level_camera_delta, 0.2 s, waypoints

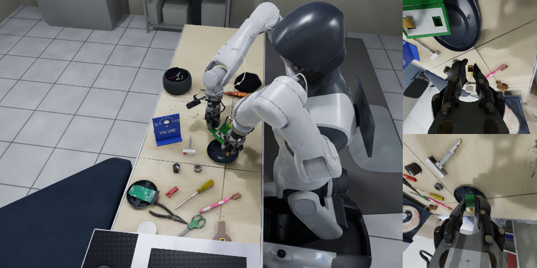R 54 1029 925, -6 95 -31, 58 29 77, 21. L 126 1014 768, -23 97 0, 74 17 -66, 11. Camera 1122, 1 76 65, 100 -1 0

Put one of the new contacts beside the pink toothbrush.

R500500500500500500479 L495506474490499503489
